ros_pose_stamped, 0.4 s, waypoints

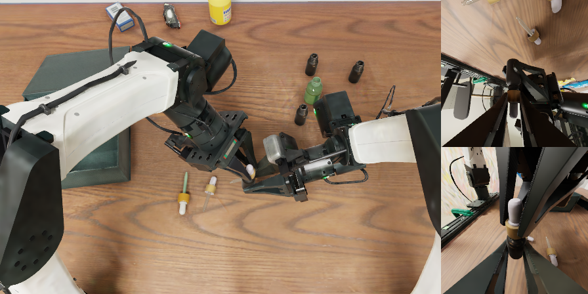R 245 -11 84, -22 94 -25, 98 22 -2, 22. L 247 -6 132, -29 -58 -76, 89 -46 1, 18. Camera 6 -4 711, 44 7 -90, 5 -100 -5
right_pose: {position: {x: 0.2451, y: -0.0109, z: 0.0841}, orientation: {x: -0.497, y: -0.615, z: -0.377, w: 0.482}}
right_gripper: {position: 0.0219}
left_pose: {position: {x: 0.2471, y: -0.0056, z: 0.1320}, orientation: {x: 0.803, y: 0.487, z: -0.292, w: 0.182}}
left_gripper: {position: 0.0184}

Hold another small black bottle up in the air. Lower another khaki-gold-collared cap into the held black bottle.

right_pose: {position: {x: 0.2447, y: -0.0101, z: 0.0845}, orientation: {x: -0.496, y: -0.613, z: -0.381, w: 0.482}}
right_gripper: {position: 0.0103}
left_pose: {position: {x: 0.2450, y: -0.0037, z: 0.1260}, orientation: {x: 0.802, y: 0.490, z: -0.290, w: 0.183}}
left_gripper: {position: 0.0042}
